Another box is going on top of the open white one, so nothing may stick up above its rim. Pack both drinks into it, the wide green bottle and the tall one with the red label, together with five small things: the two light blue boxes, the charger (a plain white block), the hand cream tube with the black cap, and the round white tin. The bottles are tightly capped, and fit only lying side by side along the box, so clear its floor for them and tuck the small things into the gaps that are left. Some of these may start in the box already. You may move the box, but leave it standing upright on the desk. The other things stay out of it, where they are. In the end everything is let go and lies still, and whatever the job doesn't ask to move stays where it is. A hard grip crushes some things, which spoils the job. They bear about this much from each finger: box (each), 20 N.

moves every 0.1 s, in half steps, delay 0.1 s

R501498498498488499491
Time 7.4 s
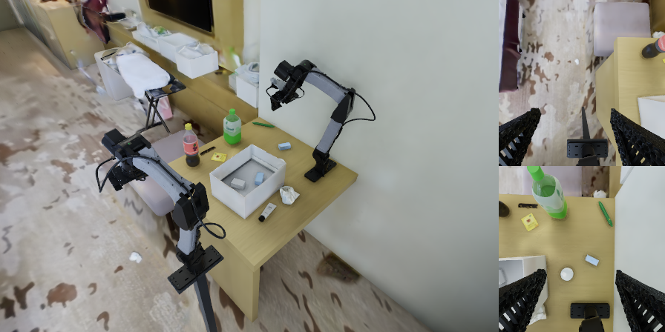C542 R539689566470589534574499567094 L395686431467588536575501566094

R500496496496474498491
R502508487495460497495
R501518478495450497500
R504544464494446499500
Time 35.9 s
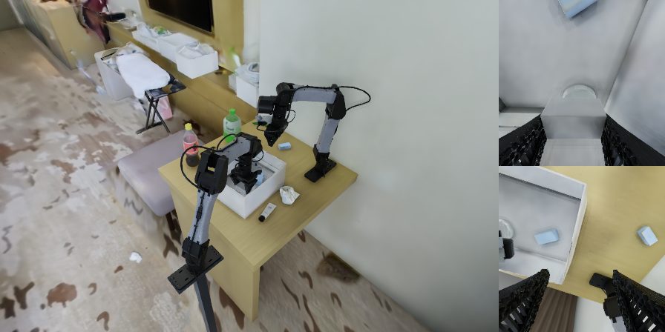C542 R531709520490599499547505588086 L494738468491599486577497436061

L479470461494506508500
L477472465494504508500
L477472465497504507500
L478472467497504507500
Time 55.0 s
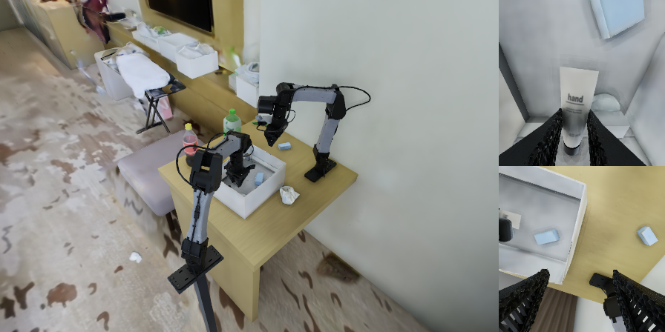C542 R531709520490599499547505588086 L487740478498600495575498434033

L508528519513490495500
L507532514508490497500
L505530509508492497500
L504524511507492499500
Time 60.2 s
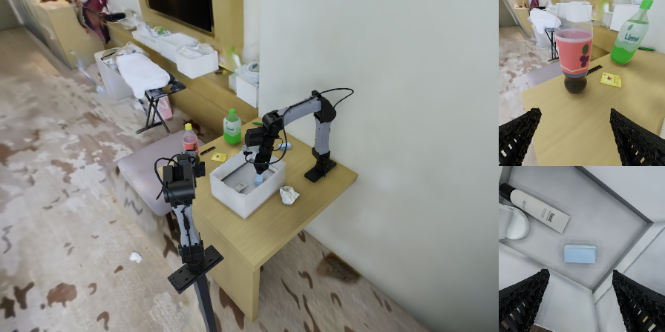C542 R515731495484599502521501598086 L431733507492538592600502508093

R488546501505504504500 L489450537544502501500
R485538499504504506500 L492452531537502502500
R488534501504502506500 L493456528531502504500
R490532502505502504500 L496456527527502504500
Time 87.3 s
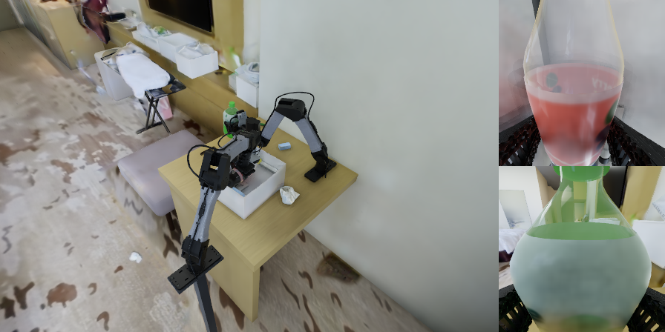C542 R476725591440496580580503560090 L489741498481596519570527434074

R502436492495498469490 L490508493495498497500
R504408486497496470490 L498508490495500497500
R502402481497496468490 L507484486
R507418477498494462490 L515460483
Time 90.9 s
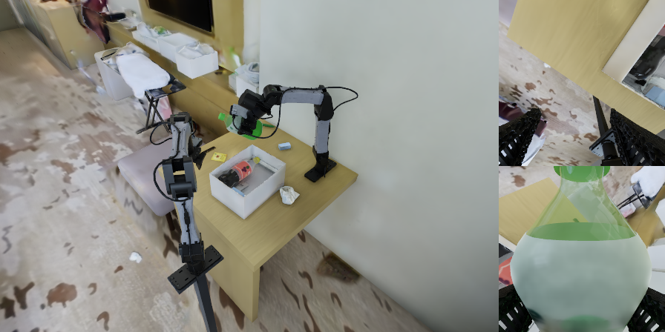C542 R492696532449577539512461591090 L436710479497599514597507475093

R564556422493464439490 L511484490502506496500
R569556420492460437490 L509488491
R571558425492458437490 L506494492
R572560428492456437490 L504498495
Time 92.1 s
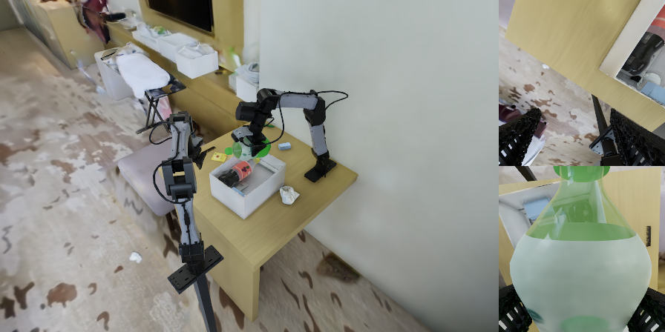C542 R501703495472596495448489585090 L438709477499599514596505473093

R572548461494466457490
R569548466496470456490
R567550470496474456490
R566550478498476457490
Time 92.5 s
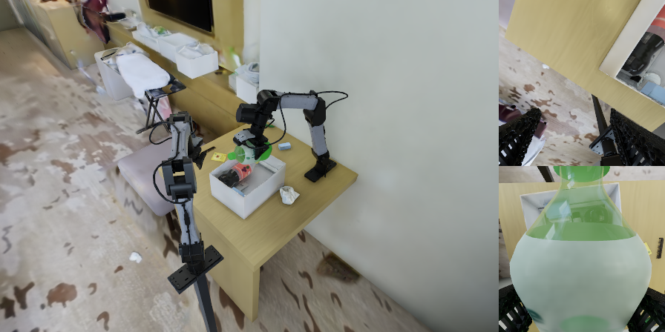C542 R503703490475596487439495579090 L438709477499599514596505473093

R565544480499478460490
R566542482498480462490
R567542481498480462490
R565544480498480462490
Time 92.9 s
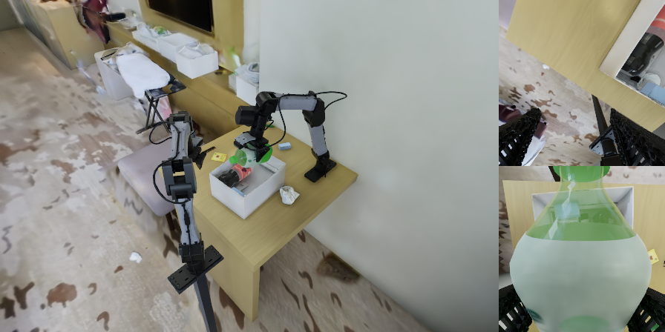C542 R504705487479596482434499575090 L438708477499599515596505473093

R563544483499482460490
R562544490501484461490
R560544495503488461490
R559542497505488462490
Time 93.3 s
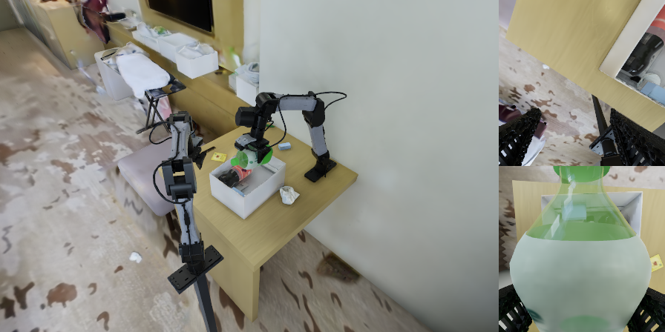C542 R505705484480596479430502572090 L438708477499599515596505473093

R560540500504490464490
R560540500504490464490
R559538501505492465490
R555532506506494468490
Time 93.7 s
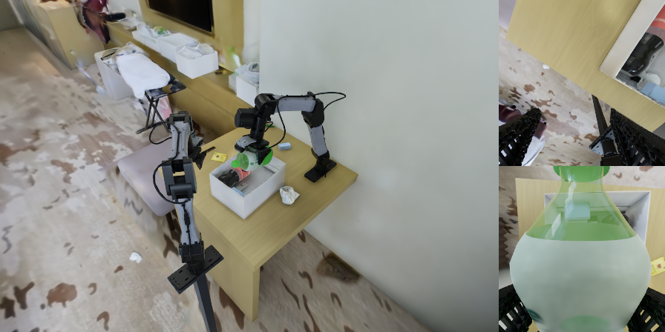C542 R505707483484596478429504570090 L438708477499599515596505473093

R550524511507496472490
R542514513506500478490
R533508514505500485490
R525504512505502489490
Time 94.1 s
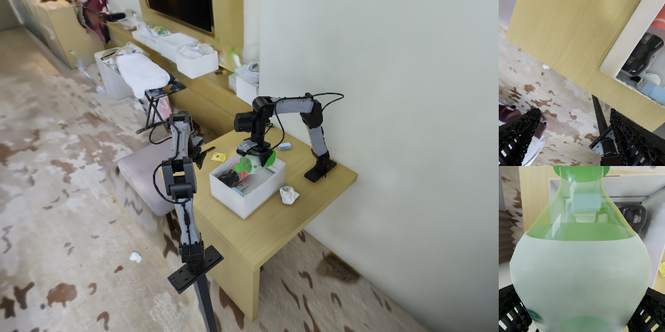C542 R509710483493597478427510568090 L438708477499599515596505473093

R518502509503502493490
R508498506
R503498504
R501496503
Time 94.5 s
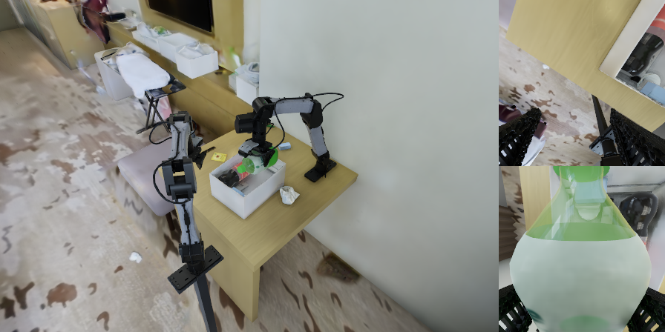C542 R512710484497598480428512568090 L438708477499599515596505473093

R499496502
R499496502
R499518502501500498490
R499540502503500493490
R499566502507500490490
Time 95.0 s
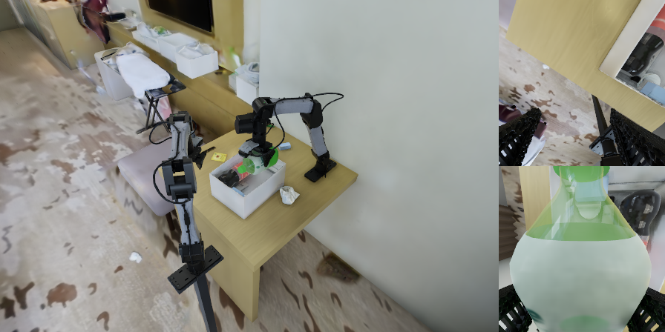C542 R513712484499598481428513568090 L438708477499599515596505473093

R491576500507500490490
R482584496506498492490
R477590493506498492490
R479590497507498494490
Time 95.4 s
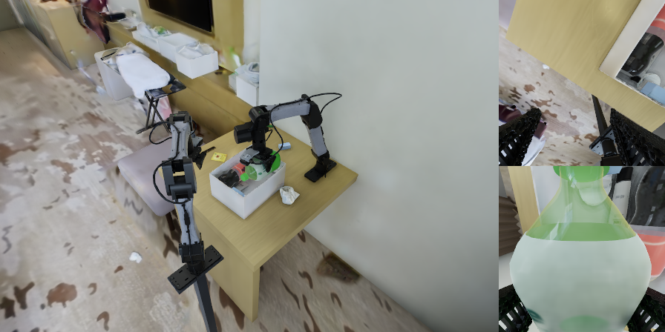C542 R515722485508598484430517569090 L438708477499599515596505473093

R485586499507498494490
R491570505
R494556508
R496546509
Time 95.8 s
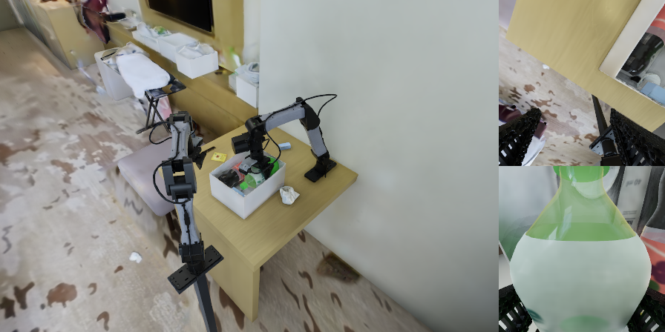C542 R515734485513598486431519569090 L438708477499599515596505473093

R495536511
R489520508501496507490
R488510506501496507490
R489506504501496507490
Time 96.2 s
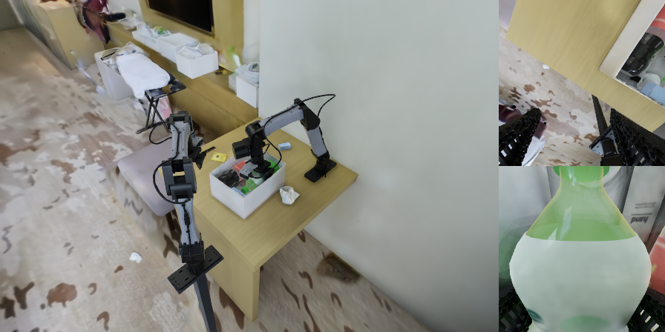C542 R516740485514598486431520569090 L438708477499599515596505473093

R491506505502498505490
R495506506
R495504506
R497502505
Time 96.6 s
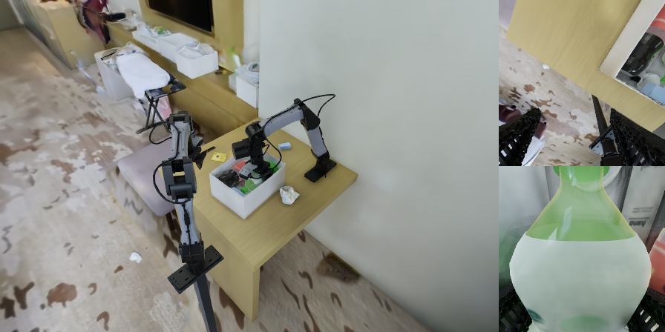C542 R515740485513598486430519569090 L438708477499599515596505473093

R497500505
R497500505503498504514
R497500507503498504505
R497500507
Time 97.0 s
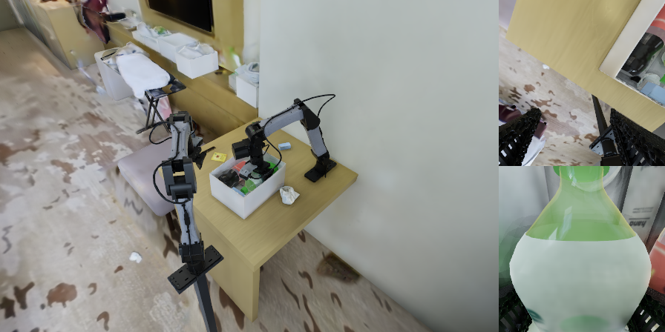C542 R515741485513598486430519569092 L438708477499599515596505473093

R497500505
R498502504
R497506505
R496484509
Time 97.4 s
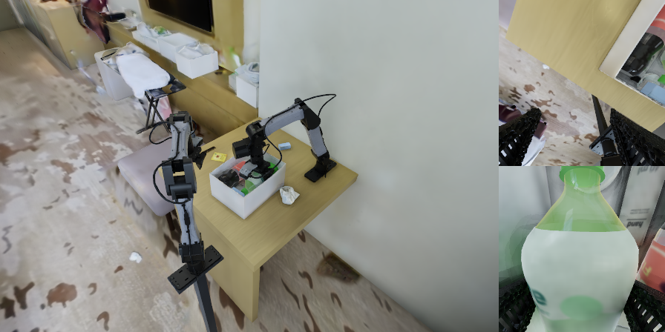C542 R515740485512598486430518568093 L438708477499599515596505473093

R493462510
R490434511
R490412513502502501500
R497420516504518497500
R509436518506534492500
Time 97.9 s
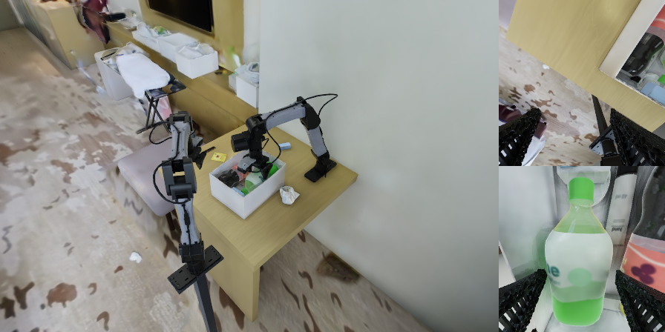C542 R511730485506599485428515568094 L438708477499599515596505473093

R521452521508548488500
R523456522508558488500
R529458538508562493492
R532458555507564494492
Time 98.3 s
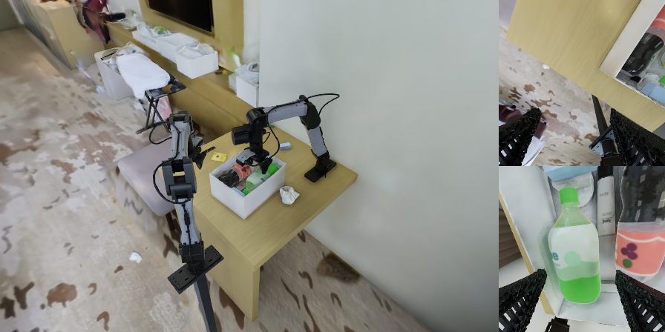C542 R512723487505599486441514579092 L438708477499599515596505473093

R540464574507562494495
R550480586509560491500
R545494572508550488500
R544498570507546490500
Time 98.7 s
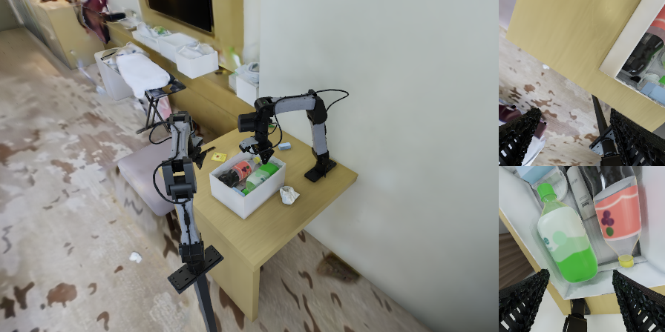C542 R515717496499599486461513591086 L438708477499599515596505473093

R544496572506546492500
R539496567506542492500
R537494571505544494500
R541498572505546494500
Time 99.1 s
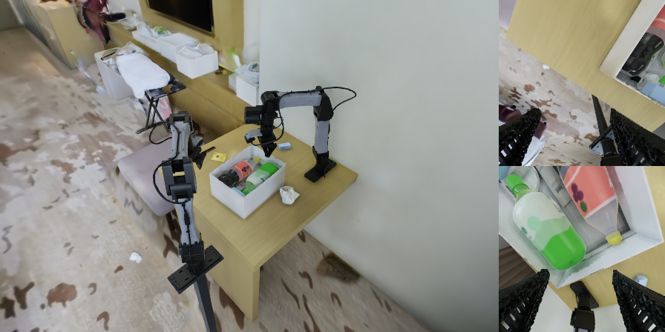C542 R521715508497599489483511598086 L438708477499599515596505473093

R540504561504542491500
R540504565504544491500
R541508568503546493500
R535512556502540490500
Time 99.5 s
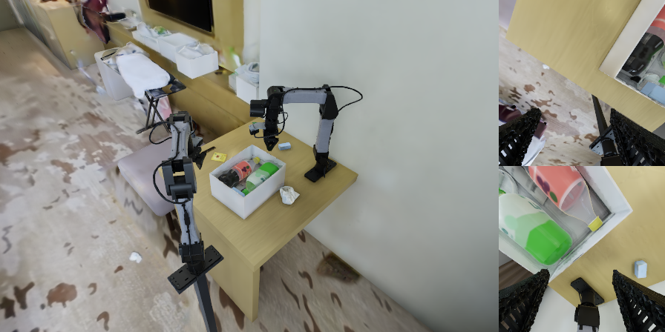C542 R527714519496599491502509600086 L438708477499599515596505473093

R535514561503544493500
R534518565503546493500
R528518549501538494500
R524520558502542496500
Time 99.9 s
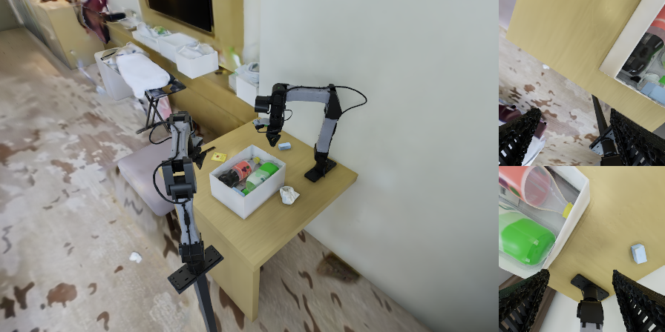C542 R533716529497600493522508597086 L438708477499599515596505473093

R523526559504546497500
R517524548502538496500
R514528555504542497500
R514534560503546499500
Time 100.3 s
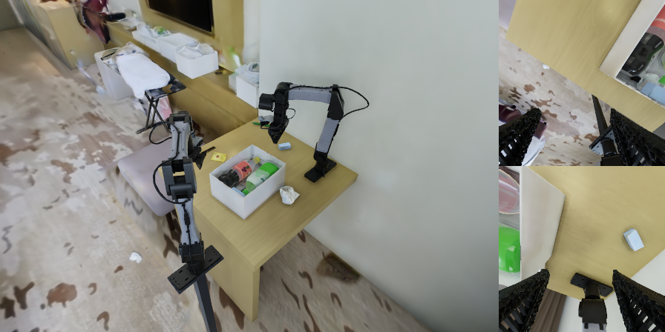C542 R538719537498600494540507591086 L438708477499599515596505473093

R511532547503538499500
R514534555504542500500
R513540557504544500500
R509534546503538499500
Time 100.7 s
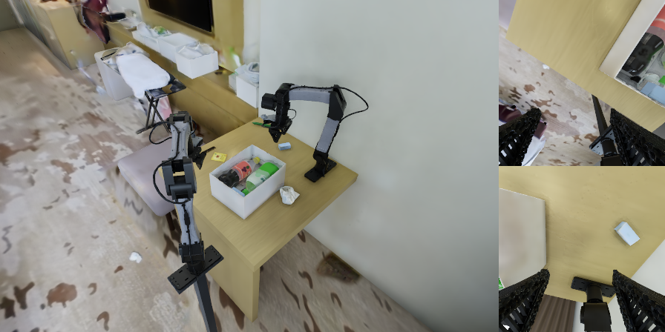C542 R541724545498600494556506583086 L438708477499599515596505473093

R512538554504542497500
R512542559504546500500
R510538549504538497500
R513542557504542497500
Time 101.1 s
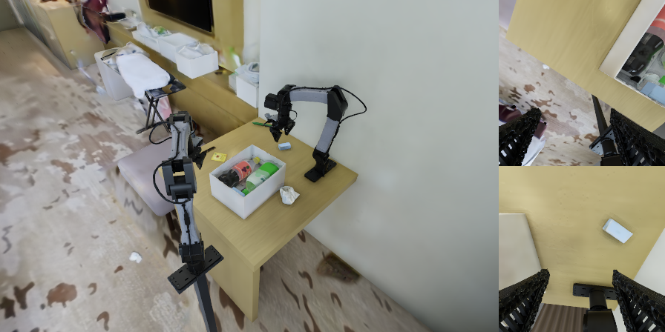C542 R545729552498600495571504570086 L438708477499599515596505473093

R513546561505544498500
R512544550502538496500
R516550556503542495500
R515554562503546495500
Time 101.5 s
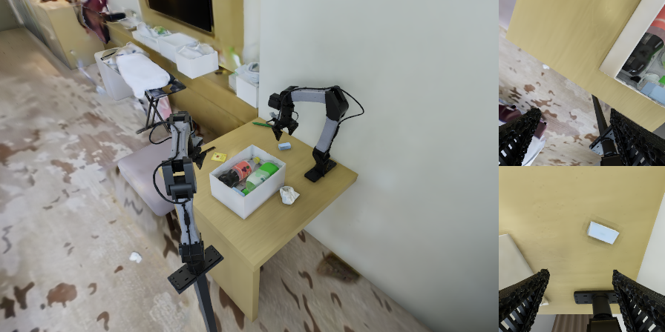C542 R549734560498600497582503556086 L438708477499599515596505473093

R512550550501540494500
R513554548501536494500
R506554538502530496500
R507560537500528496500
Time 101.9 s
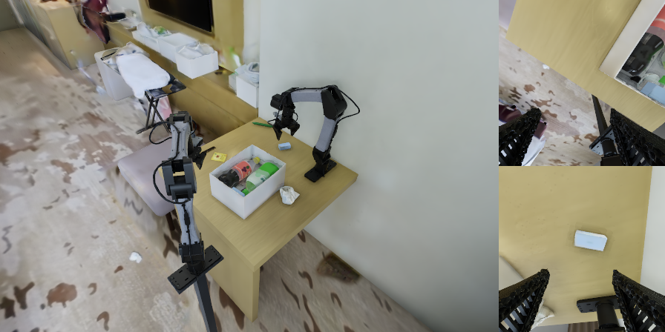C542 R551739566498600499591502542086 L438708477499599515596505473093

R508556535500528496500
R504542529500522496500
R501538521502516496500
R499538515500512496500
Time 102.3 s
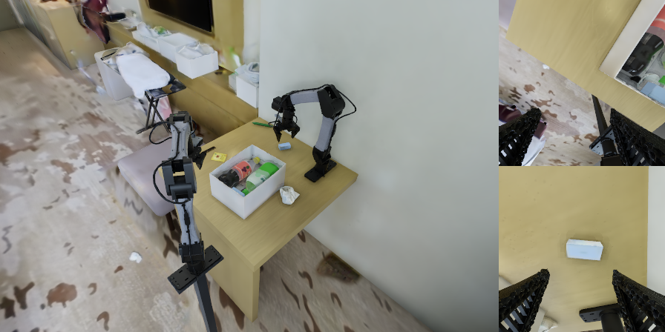C542 R552745570498600499594502534086 L438708477499599515596505473093

R502540510498512495500
R502540510498512495500
R502538510498512495500
R504538511498510495500
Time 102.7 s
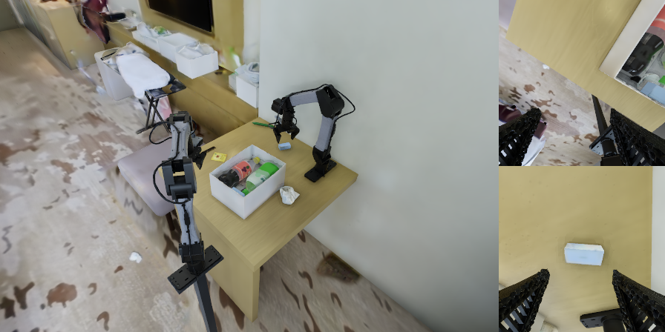C542 R552748571498600500594502533086 L438708477499599515596505473093

R504536511498510495500
R505532509498510495500
R503526508498510495500
R504522506498510495500
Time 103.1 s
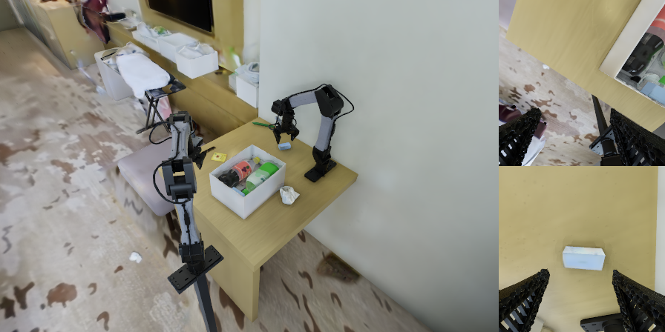C542 R552750571498600500595502533086 L438708477499599515596505473093

R505520504496510494500
R505520504496510494500
R507520503496508494500
R505516504498508495500
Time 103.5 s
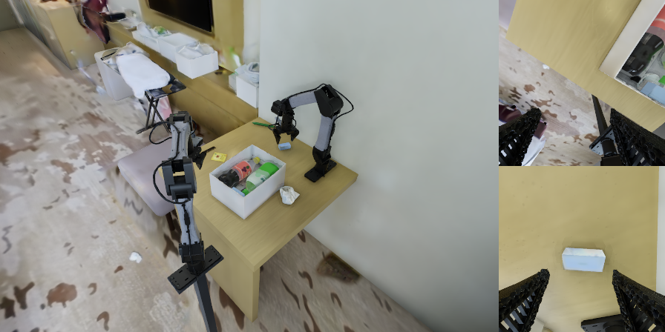C542 R552751571499600500595501531086 L438708477499599515596505473093

R503508504
R502504501
hold
hold
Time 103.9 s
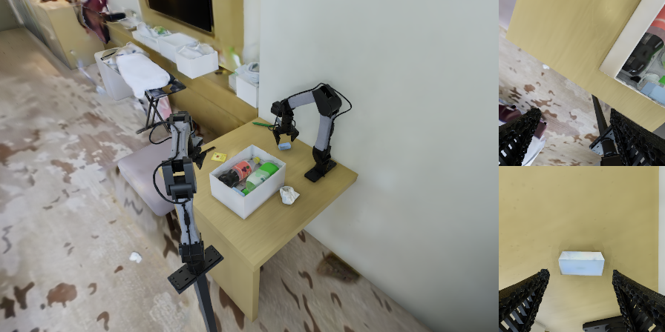C542 R552753572500600500596500528086 L438708477499599515596505473093

hold
hold
R501518498
R502536496
R504546497
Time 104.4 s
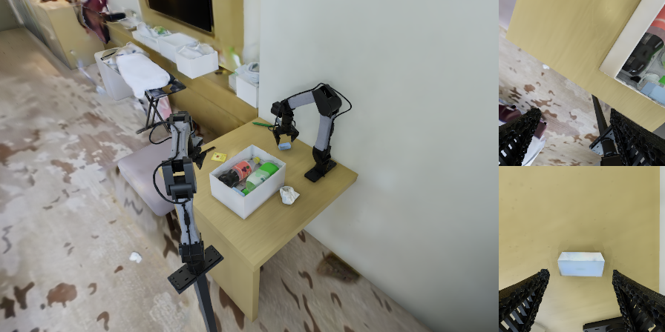C542 R553754572500600499596500528086 L438708477499599515596505473093

R499544502
R492524507
R489510510504500506500
R491500509502500505495
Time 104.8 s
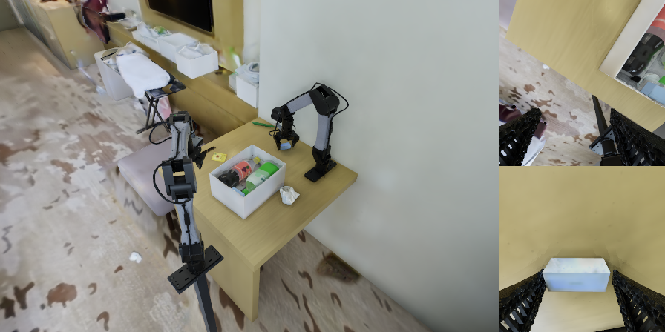C542 R554761571502600498596499528086 L438708477499599515596505473093

R494498504501500503495
R496498503499500502494
R496500500499500502494
R496498500499500502494
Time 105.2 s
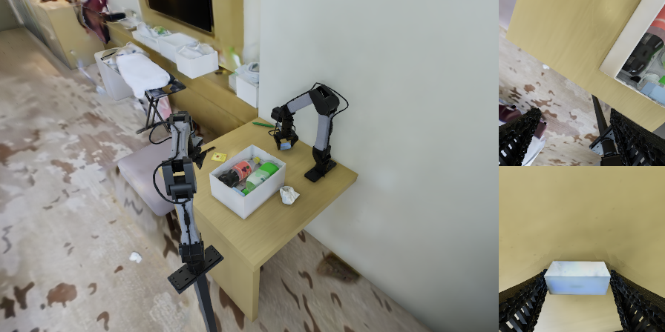C542 R553761572501600499596499528078 L438708477499599515596505473093

R496498500501500503494
R496498500501500503494
R496498500499500502494
R497498501499500502494
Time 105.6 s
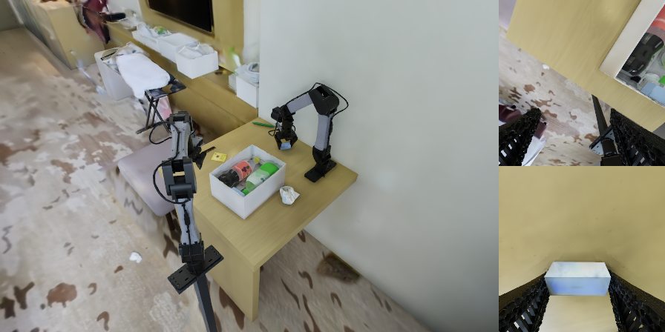C542 R553761572501600499596499528070 L438708477499599515596505473093

R498498499499500502494
R498480499499500502495
R497464501
R499442502
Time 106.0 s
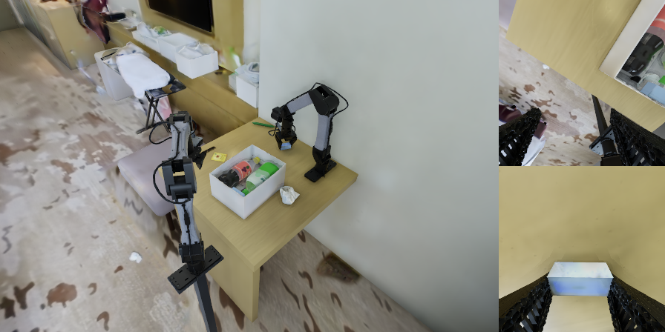C542 R553761572501600499596499528064 L438708477499599515596505473094

R500420500
R504416495
R507422490
R511448485
